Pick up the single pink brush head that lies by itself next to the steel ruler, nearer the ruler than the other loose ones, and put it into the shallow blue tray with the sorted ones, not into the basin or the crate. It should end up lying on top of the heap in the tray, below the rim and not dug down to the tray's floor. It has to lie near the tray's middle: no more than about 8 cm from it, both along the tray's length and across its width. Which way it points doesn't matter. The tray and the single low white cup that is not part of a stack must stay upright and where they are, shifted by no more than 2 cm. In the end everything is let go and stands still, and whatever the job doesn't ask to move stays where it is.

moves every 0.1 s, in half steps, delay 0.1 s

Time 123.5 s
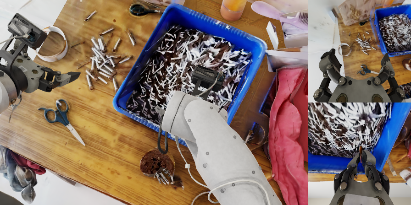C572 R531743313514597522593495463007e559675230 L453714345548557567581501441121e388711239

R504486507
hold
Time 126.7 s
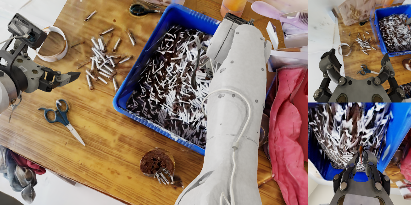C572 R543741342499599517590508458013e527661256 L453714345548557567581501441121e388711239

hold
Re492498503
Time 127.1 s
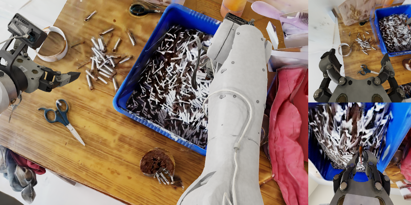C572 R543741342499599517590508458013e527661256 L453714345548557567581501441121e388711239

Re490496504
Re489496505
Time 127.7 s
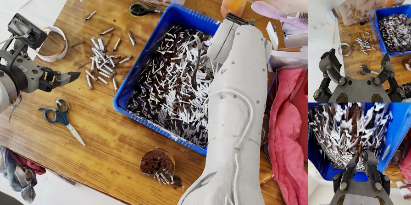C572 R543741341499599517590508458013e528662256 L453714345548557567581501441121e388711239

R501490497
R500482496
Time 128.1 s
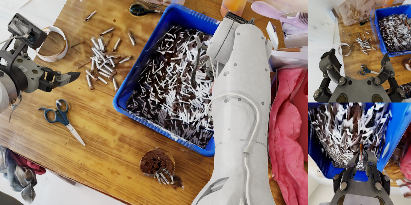C572 R542738341499599517590508457013e534663253 L453714345548557567581501441121e388711239

R498420478
R492412472
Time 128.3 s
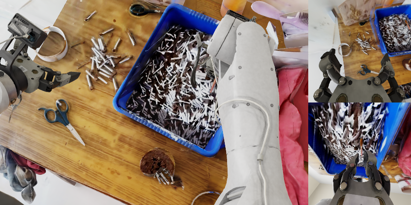C572 R541732338499599516590508457013e541662250 L453714345548557567581501441121e388711239

R492428472
R495446477
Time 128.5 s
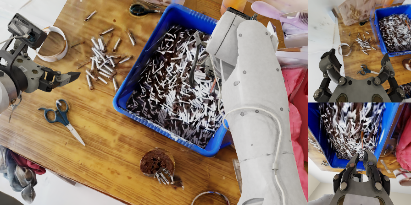C572 R540724335498599516590509457013e547661247 L453714345548557567581501441121e388711239

R499474487
R503488498
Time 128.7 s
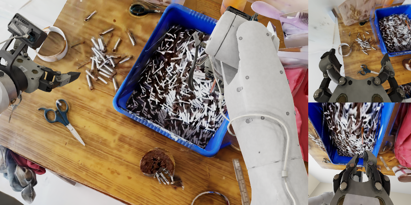C572 R539720333499599517590509457013e551660245 L453714345548557567581501441121e388711239

R504496502e501488502
R504496502
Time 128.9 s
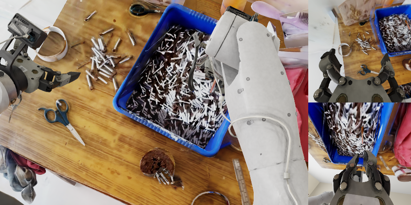C572 R539719333498599517590509458013e551659244 L453714345548557567581501441121e388711239

R507496503
R504496502
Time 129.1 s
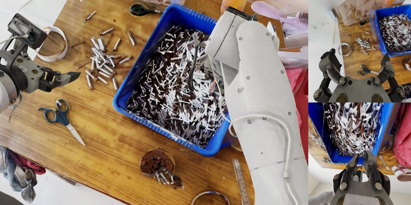C572 R539719333499599517590508458013e552658245 L453714345548557567581501441121e388711239

hold
hold
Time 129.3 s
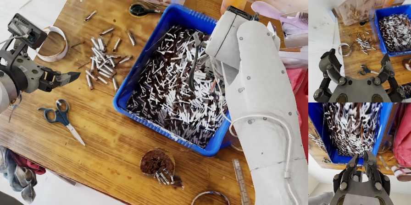C572 R539719333499599517590508457013e552658245 L453714345548557567581501441121e388711239

hold
R500500500500500500538
R500500500500500500538
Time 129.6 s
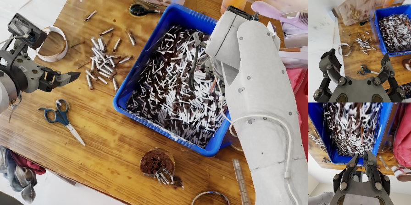C572 R539719333499599517590508457019e552658245 L453714345548557567581501441121e388711239

R500500500500500500526
R500500500500500500508
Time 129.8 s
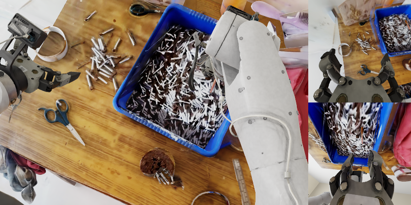C572 R539719333499599517590508457049e552658245 L453714345548557567581501441121e388711239

hold
hold
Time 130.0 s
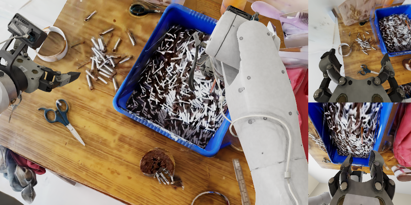C572 R539719333499599517590508457050e552658245 L453714345548557567581501441121e388711239

hold
hold
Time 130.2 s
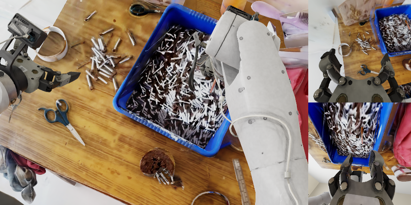C572 R539719333499599517590508457050e552658245 L453714345548557567581501441121e388711239

hold
hold
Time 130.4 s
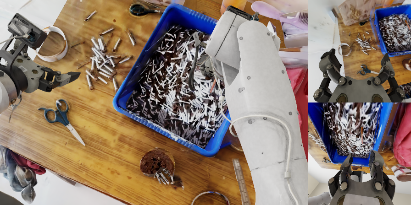C572 R539719333499599517590508457050e552658245 L453714345548557567581501441121e388711239

hold
hold
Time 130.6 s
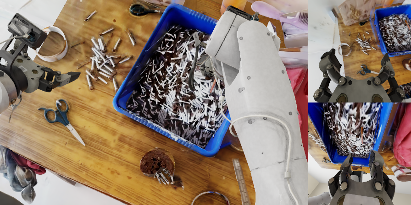C572 R539719333499599517590508457050e552658245 L453714345548557567581501441121e388711239

hold
hold
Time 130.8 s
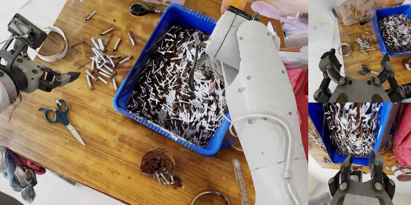C572 R539719333499599517590508457050e552658245 L453714345548557567581501441121e388711239

hold
hold
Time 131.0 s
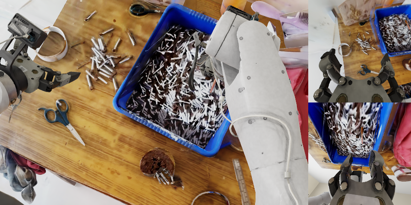C572 R539719333499599517590508457050e552658245 L453714345548557567581501441121e388711239

done
